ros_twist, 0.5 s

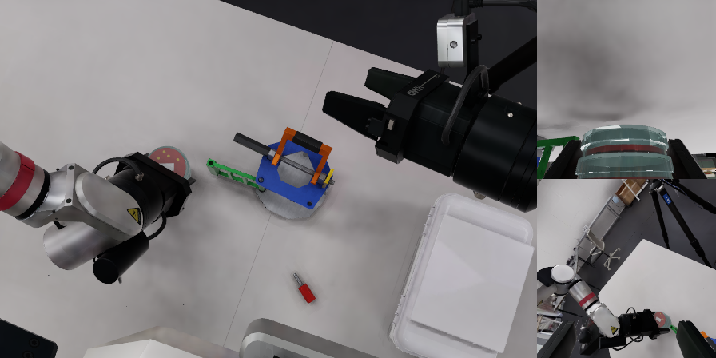R 365 -5 461, 16 94 -31, 62 -34 -71, 87. L 273 233 46, 50 -8 -86, 17 99 1, 72. Camera 165 19 1067, 15 5 -99, 33 -94 0

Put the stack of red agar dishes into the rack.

right_twist: {linear: {x: 0.000, y: 0.000, z: 0.000}, angular: {x: 0.00, y: 0.00, z: 0.00}}
right_gripper: {position: 0.088}
left_twist: {linear: {x: -0.033, y: -0.051, z: 0.000}, angular: {x: 0.00, y: 0.00, z: -0.09}}
left_gripper: {position: 0.055}
